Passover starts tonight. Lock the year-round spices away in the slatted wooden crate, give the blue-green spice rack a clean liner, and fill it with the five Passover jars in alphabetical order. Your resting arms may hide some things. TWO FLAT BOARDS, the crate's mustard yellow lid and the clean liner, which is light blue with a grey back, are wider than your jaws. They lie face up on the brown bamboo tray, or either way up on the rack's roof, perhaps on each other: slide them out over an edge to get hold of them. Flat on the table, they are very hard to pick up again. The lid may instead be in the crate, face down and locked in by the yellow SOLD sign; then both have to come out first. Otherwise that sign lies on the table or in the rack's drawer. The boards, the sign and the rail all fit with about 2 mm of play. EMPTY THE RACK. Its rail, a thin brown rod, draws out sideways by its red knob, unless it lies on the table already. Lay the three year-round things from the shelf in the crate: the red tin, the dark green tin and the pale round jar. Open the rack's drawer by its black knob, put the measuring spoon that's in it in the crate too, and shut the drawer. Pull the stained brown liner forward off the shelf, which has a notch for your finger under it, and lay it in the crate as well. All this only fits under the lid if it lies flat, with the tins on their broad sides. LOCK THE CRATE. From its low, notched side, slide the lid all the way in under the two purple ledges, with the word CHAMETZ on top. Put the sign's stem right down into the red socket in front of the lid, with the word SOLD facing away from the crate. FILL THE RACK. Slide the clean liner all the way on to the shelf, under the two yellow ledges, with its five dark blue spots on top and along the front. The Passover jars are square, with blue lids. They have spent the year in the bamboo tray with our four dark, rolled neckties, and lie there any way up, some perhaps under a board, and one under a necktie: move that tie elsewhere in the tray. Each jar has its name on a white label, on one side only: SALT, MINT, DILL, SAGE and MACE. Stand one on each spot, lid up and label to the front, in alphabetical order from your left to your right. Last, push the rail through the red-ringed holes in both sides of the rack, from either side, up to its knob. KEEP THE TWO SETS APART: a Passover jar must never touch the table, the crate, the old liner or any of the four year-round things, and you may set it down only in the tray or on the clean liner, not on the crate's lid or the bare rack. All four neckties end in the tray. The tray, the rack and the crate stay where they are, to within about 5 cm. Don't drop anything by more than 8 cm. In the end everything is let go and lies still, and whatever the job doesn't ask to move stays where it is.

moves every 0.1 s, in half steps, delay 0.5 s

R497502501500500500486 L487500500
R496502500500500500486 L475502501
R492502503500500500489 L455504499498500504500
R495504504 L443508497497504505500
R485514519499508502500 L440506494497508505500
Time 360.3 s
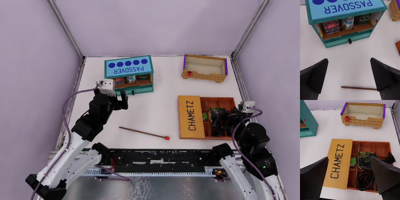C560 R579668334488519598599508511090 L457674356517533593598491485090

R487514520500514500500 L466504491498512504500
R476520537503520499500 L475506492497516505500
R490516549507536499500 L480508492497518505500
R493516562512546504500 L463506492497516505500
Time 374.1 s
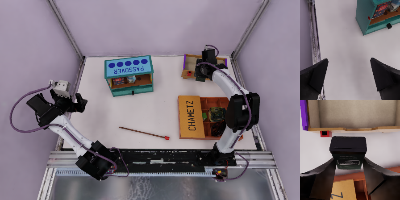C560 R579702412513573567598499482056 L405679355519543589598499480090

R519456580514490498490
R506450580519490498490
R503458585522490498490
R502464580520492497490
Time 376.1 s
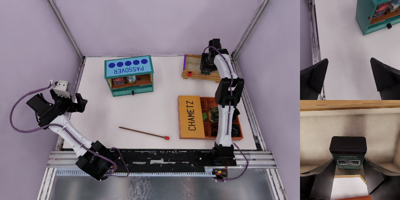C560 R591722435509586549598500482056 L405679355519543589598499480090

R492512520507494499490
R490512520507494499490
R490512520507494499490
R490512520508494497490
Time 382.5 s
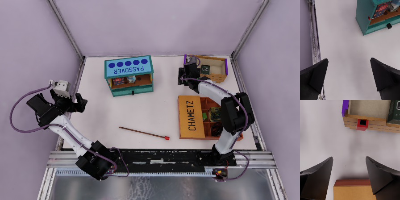C560 R551712405502562578600499498071 L405679355519543589598499480090

R445456485529506508500
R446456488529506508500
R437458483531506509500
R449464485527506509500
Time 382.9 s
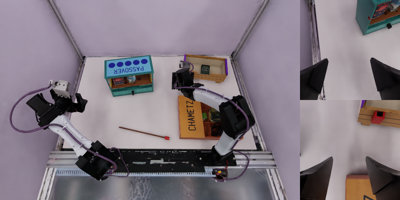C560 R540711399500556583600499501071 L405679355519543589598499480090

R446468488525506508500
R446474492526508507500
R435480491527506505500
R446488495522506505500
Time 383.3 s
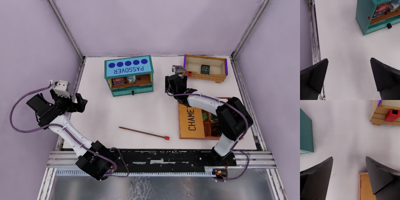C560 R530709395497548587600500504071 L405679355519543589598499480090

R439488496522504505500
R437478504524506506500
R425472506529506506500
R437470508524504506500
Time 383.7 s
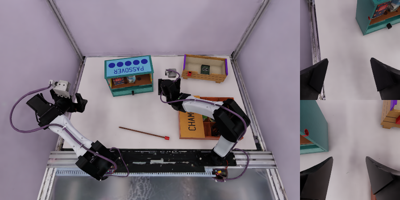C560 R519706391494539592600501506071 L405679355519543589598499480090

R431464507526502507500
R431462512526504507500
R418460514530504507500
R435468512524504506500
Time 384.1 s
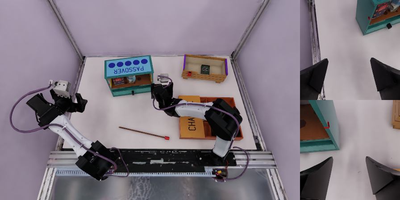C560 R509709389492533594600500508071 L405679355519543589598499480090

R434472506523502503500
R431468512525502504500
R422464516527502505500
R438470515522502505500
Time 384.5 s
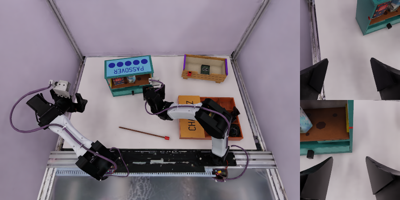C560 R497707388490524597599501510071 L405679355519543589598499480090

R446474508521502504500
R455470508518502505500
R456468511518502505500
R461474509516502504500
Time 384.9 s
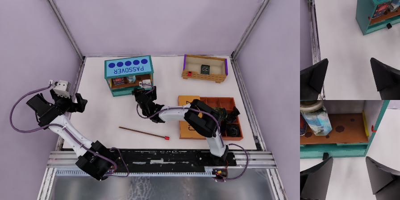C560 R485706388487515598599500513071 L405679355519543589598499480090

R467480508514502503500
R474482507512502504500
R478482507510502503500
R478482507508502502500
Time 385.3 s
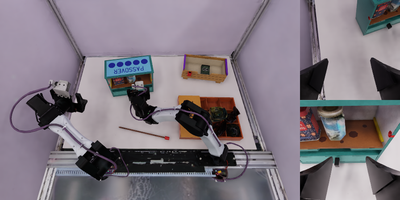C560 R477705389486508599599500514071 L405679355519543589598499480090

R478482507509502505500
R477484506507502504500
R482488504505502503500
R489490503
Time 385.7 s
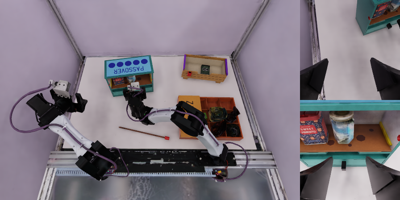C560 R472705389485504599599499515071 L405679355519543589598499480090

R494490503
R498492504
R497492505
R495492504
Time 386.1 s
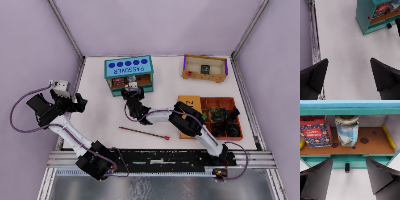C560 R469704389485501599599499515071 L405679355519543589598499480090

R496492503
R499494502
hold
hold
hold
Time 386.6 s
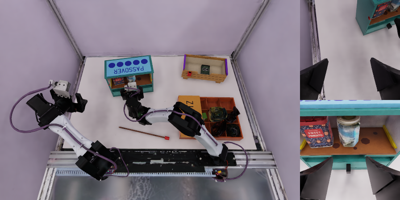C560 R469703389485501599599499515071 L405679355519543589598499480090

hold
hold
R498500521
R499502542501500498500
